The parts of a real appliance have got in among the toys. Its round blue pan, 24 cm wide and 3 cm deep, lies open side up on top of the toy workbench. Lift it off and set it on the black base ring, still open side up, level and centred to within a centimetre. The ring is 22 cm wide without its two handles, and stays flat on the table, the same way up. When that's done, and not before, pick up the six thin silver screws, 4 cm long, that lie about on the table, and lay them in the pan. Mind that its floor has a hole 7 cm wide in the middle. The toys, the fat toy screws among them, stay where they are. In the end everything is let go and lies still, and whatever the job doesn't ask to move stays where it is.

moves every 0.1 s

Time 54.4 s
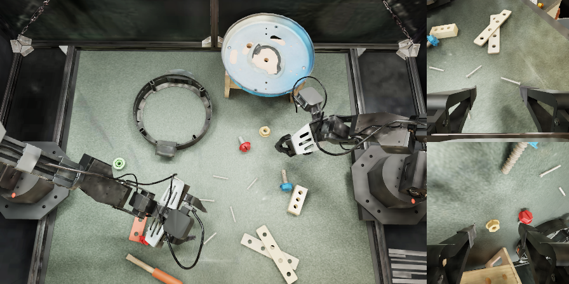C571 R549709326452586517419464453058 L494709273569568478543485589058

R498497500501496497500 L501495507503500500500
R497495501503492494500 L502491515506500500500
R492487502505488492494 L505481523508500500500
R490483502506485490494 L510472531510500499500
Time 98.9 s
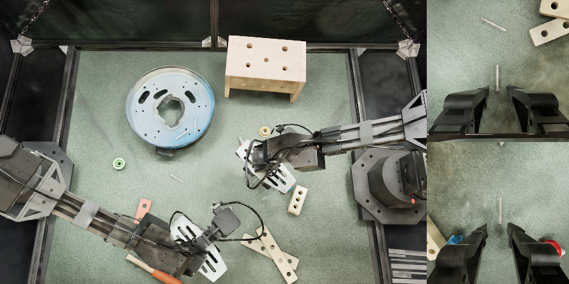C571 R532719304501600500427501568025 L498719263521596517434501576022

R500513501 L498517503
R500510501 L498515503
R499507500 L498514503
R500505501500501500483 L498512503501500501487
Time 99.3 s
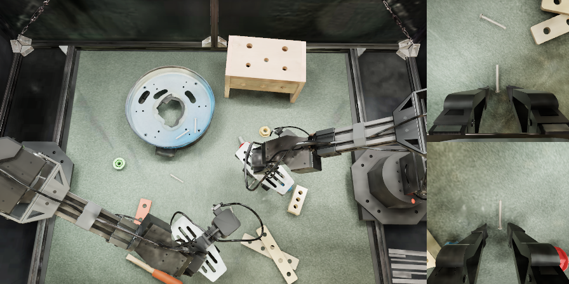C571 R532722304501600500427501568022 L498721263521596517435501576020

R500502501500501500483 L498510503501500501487
R501501500500501500490 L498509503501500502492
R502501500 L498508502
R502501500 L498508503
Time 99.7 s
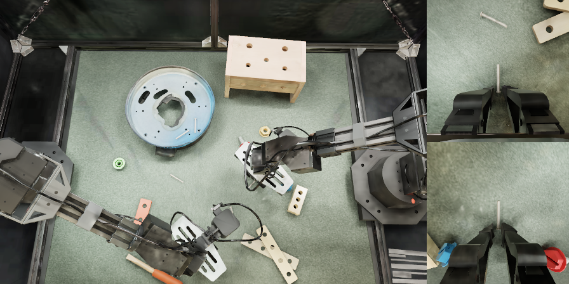C571 R532722304501600500426500568008 L497722264520596518435500576010

R502502500 L499505501
R502501500 L500503501
R502501500500501499492 L499503500501500500490
R502501500500502499492 L500502500501500500490
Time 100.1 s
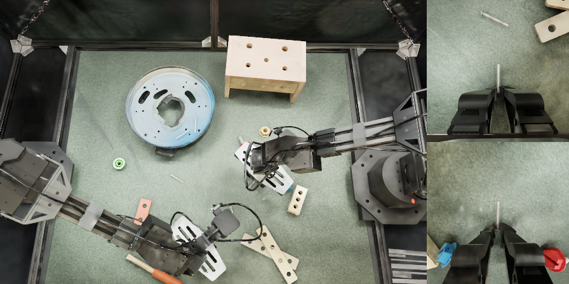C571 R532722304500600500427500568006 L497723264520596518435499576003

R503501500500502499495 L500503500
R502501500500501499495 L500503500
R502501500500501499495 L500502500
R502494500 L500496500
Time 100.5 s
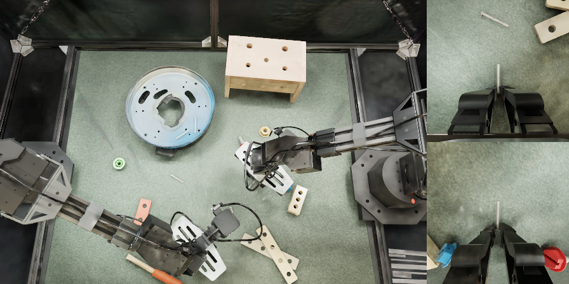C571 R532722304501600500427500568006 L497723264520596518435499576002

R502488500 L500490500
R500476500 L500478500
R496464500 L502465499
R493457500 L505453497
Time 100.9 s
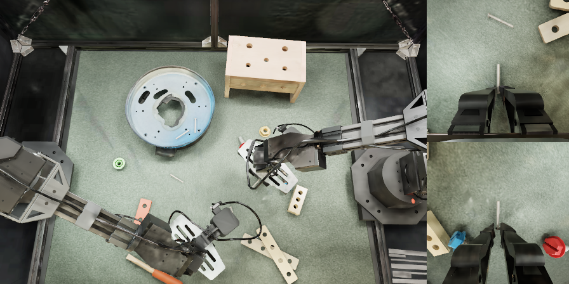C571 R534716304504600500428503569005 L495719265517596520435496576002

R493454500500500503495 L506449496498500497498
R493456500500500503495 L506450496498500497498
R493458500500500503495 L505453496498500497498
R492471500500500503495 L505466497498501497498
